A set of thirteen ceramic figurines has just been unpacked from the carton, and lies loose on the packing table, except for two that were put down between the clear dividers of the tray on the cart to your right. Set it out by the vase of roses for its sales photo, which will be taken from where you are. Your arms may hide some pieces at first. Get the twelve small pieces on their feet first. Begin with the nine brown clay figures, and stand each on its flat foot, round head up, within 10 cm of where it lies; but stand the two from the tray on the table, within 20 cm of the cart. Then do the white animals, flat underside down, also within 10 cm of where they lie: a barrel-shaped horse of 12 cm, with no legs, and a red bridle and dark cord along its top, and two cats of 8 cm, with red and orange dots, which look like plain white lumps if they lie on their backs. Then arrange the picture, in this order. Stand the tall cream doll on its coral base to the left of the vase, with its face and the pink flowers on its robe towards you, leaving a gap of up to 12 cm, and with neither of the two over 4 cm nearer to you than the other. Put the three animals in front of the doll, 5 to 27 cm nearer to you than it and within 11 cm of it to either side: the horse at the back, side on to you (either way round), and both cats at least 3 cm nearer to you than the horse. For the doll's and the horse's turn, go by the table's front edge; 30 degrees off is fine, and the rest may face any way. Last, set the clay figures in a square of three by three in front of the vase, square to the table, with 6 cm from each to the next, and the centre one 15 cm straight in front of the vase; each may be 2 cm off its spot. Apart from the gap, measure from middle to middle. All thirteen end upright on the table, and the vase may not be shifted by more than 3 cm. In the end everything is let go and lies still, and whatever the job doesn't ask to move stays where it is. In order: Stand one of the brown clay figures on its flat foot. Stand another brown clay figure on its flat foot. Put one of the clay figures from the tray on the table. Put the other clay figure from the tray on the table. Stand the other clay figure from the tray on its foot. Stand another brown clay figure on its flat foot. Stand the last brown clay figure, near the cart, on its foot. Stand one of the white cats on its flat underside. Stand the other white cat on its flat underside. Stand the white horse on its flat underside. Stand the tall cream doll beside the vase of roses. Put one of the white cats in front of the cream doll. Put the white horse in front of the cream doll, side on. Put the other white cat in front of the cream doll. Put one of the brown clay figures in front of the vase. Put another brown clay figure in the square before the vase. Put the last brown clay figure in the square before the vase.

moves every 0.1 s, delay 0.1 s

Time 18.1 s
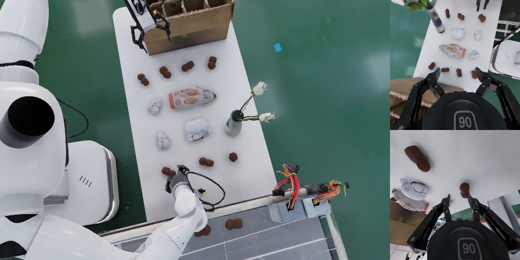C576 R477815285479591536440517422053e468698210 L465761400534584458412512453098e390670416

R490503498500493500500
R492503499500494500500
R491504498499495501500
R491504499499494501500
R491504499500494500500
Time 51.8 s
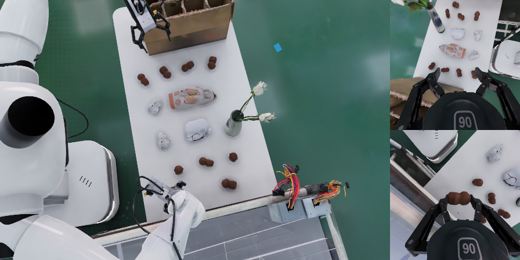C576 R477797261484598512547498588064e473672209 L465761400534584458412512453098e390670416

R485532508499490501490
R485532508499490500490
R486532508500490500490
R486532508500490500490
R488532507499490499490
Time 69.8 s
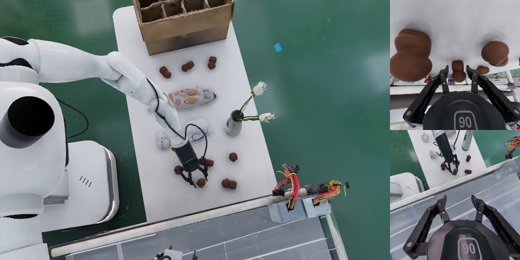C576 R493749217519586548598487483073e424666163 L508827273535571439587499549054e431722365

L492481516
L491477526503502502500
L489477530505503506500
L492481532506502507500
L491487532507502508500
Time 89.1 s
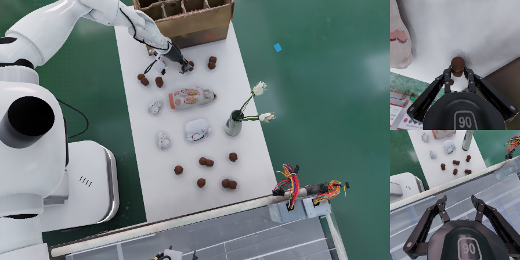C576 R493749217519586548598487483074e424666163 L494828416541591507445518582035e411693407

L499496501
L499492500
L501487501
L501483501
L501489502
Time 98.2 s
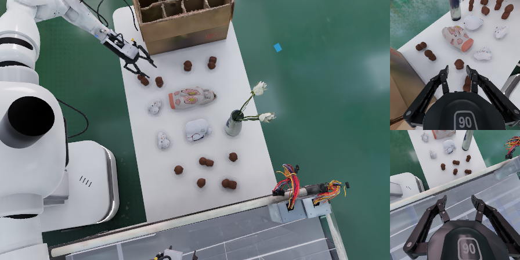C576 R493749217519586548598487483074e424666163 L449810398565567465441515421053e362701404

L481508500504509504500
L485508500503507503500
L484509501504507503500
L483510501504507504500
L488507501503506503500
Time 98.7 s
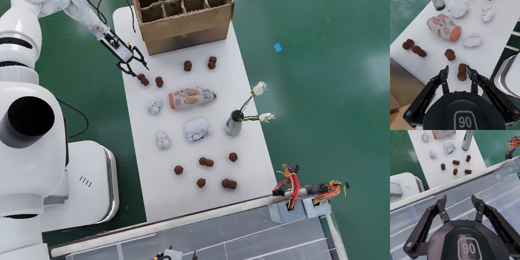C576 R493749217519586548598487483074e424666163 L440815398555574461429517431053e365699406

L490505501503505502500
L491505501502504502500
L492506501502503502500
L493505500502503501500
L492505500502503501500
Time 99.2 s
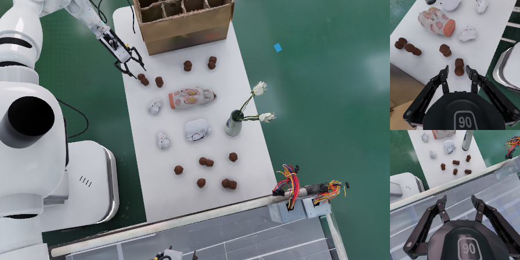C576 R493749217519586548598487483074e424666163 L436817398551576461425518437053e367699407

L492506501502503502500
L494504501
L498502502
hold
hold
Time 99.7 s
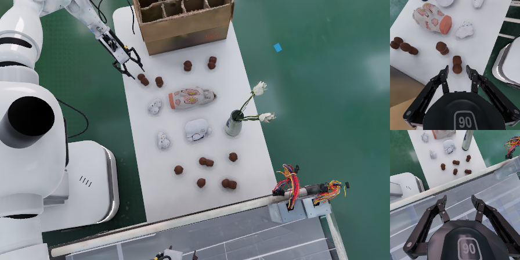C576 R493749217519586548598487483074e424666163 L434818399549578461423518439053e367699407

L498500498
L498500498
hold
hold
hold
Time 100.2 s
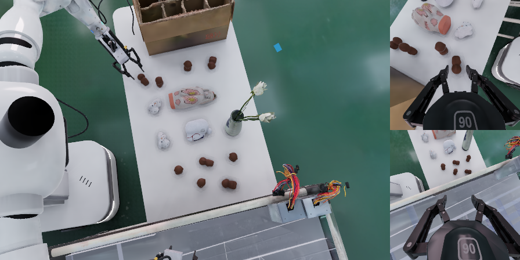C576 R493749217519586548598487483074e424666163 L434818399549578461423517439053e368699407

L505505497
L509509494500499500500
L509512490
L507513492
L506511493
L504509495
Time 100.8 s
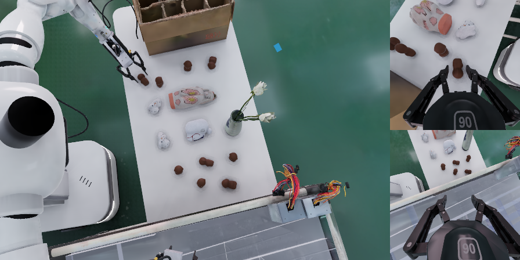C576 R493749217519586548598487483074e424666163 L438823396549578461423518438053e369702406

L503508496
L503507496
L503507496
L502507496
L502507496
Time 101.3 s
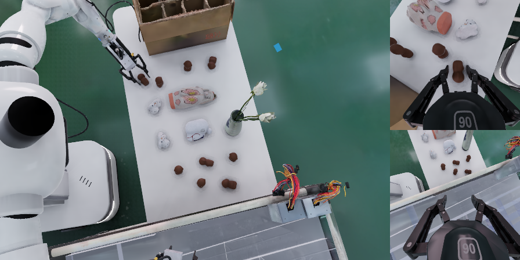C576 R493749217519586548598487483074e424666163 L440826394549578461423518438053e371705405

L501504498
L500502499
hold
L499501499
L499501498
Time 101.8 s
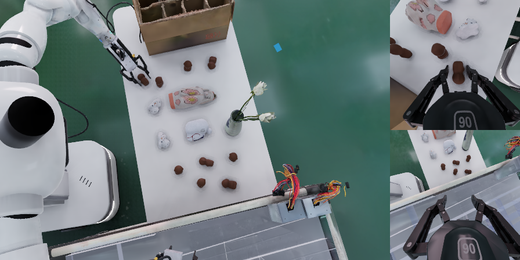C576 R493749217519586548598487483074e424666163 L441827394549578461423518438053e371706404

L499501498
L499501499
hold
hold
hold
L500500499500500500460
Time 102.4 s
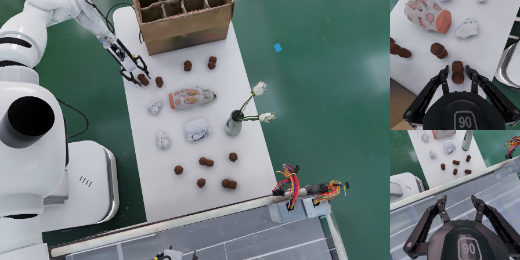C576 R493749217519586548598487483074e424666163 L440828394549578461423517438053e371706404

L500500499500500500460
L500500501500500500460
L500499502500500500466
L500499500500500500466
L500500499500500500466
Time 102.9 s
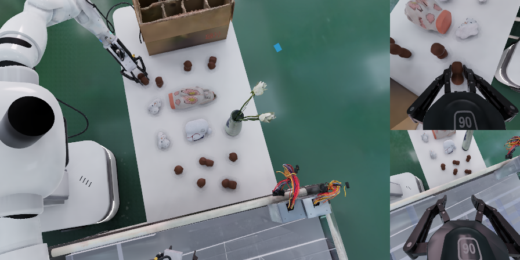C576 R493749217519586548598487483074e424666163 L440827393549578461423517438035e371706404

L500496501
L501492501
L501486501
L502483502
L501489502
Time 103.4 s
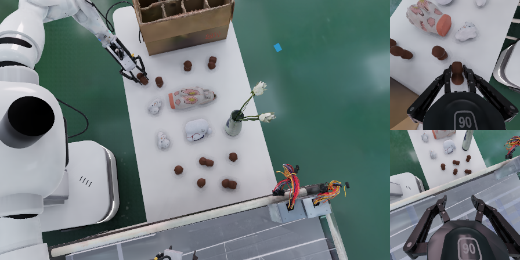C576 R493749217519586548598487483074e424666163 L440823393549578461423517438035e369702406

L501496502
hold
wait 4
L501498500498496501490
L501497500495492502490
L501496498492489503490
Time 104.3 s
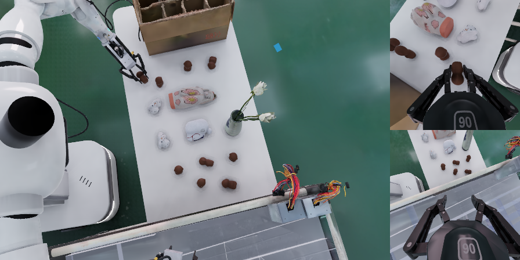C576 R493749217519586548598487483074e424666163 L440821394550578461427514434035e367700407

L502496494490486504490
L502497489489485504490
L504497488489485504490
L506497488488486504490
L506497486488486504490
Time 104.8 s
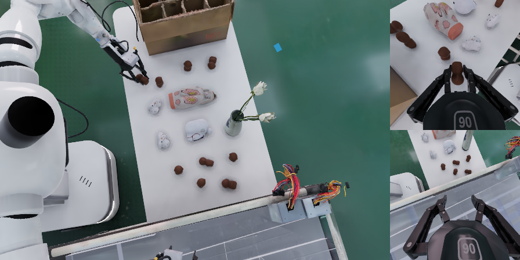C576 R493749217519586548598487483074e424666163 L442819390555574460447494415035e364700406

L505497485488486504490
L504498485488486504490
L506498487488486504490
L507498487487486504490
L507498488487486503490
